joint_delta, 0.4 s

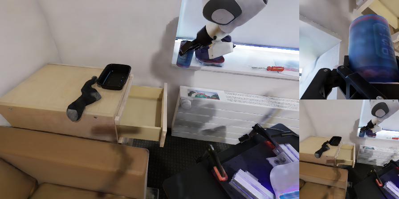R joints 17 17 -17 -128 115 169 -120, 612 -44 186, 63 11 -77, -15 99 1, 73. Camera 67 422 480, 67 -34 -66, -42 -91 5

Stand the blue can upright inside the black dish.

R526569538582491516518460
